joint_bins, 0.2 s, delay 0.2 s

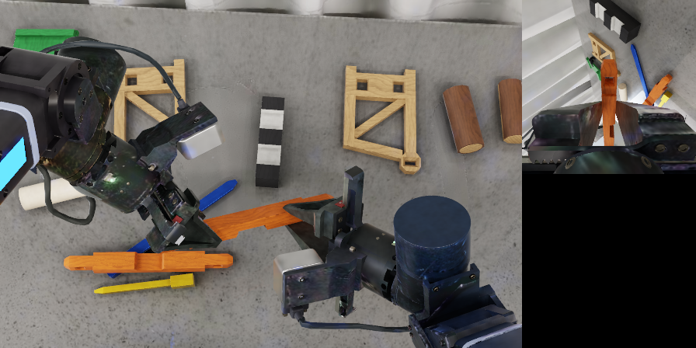R joints 20 109 36 42 -31 -75, 369 -28 153, 52 72 -46, -66 -1 -75, 16. L joints -11 124 89 -63 41 41, 347 67 180, -21 -64 -73, 69 44 -58, 43. Camera 163 2 834, 35 1 -94, 2 -100 0

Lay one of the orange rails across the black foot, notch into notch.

128 128 128 128 128 128 0 128 128 127 129 128 128 0
